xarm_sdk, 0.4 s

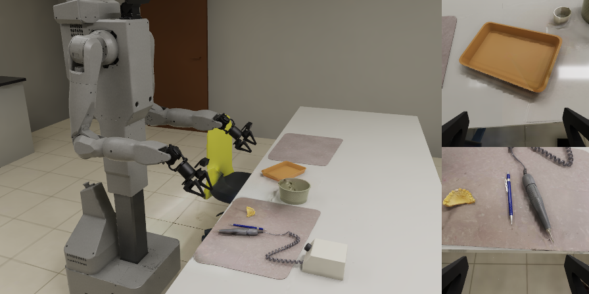R 593 -274 140, 78 -5 -63, 3 -99 11, 89. L 605 300 144, 79 10 -61, 0 -99 -16, 89. Base. Camera 1222 -1643 884, -36 87 -34, 92 38 0
right.set_servo_cartesian([593.4, -274.4, 140.1, 170.2, -50.5, 9.3])
right.set_gripper_position(844)
left.set_servo_cartesian([604.9, 299.5, 144.4, -165.3, -51.2, -11.5])
left.set_gripper_position(840)
base.move(0.0, 0.0, 0.0)

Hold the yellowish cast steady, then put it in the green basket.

right.set_servo_cartesian([593.4, -274.4, 140.1, 170.1, -50.5, 9.4])
left.set_servo_cartesian([604.9, 299.3, 144.1, -165.4, -51.2, -11.5])
base.move(20.3, 1.6, 0.0)
